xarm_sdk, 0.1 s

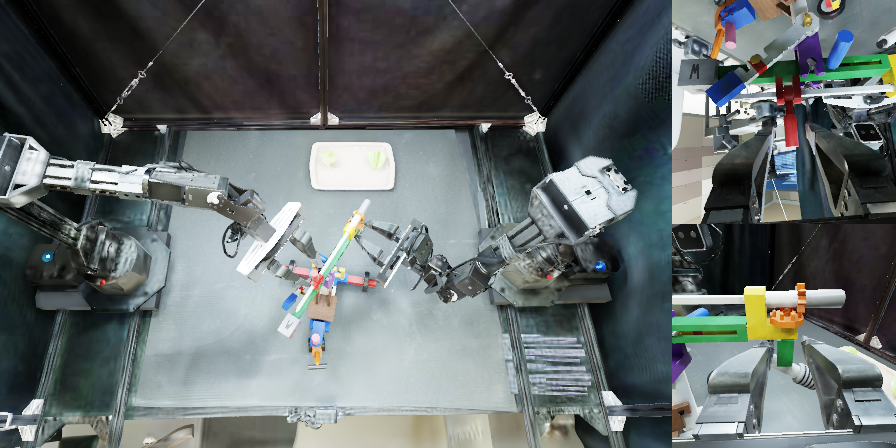R 32 -75 176, 56 83 6, 82 -56 8, 24. L -87 22 252, -36 -61 -70, 82 -56 7, 30. Camera -319 -5 974, 41 -2 -91, -2 -100 2
right.set_servo_cartesian([31.9, -74.5, 175.9, 54.1, -84.3, -178.3])
right.set_gripper_position(330)
left.set_servo_cartesian([-86.9, 22.4, 251.9, 174.6, 45.0, 51.9])
left.set_gripper_position(424)

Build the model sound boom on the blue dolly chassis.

right.set_servo_cartesian([26.0, -83.2, 175.0, 55.2, -84.1, -179.5])
right.set_gripper_position(321)
left.set_servo_cartesian([-82.3, 28.4, 260.1, 174.6, 45.3, 52.1])
left.set_gripper_position(423)
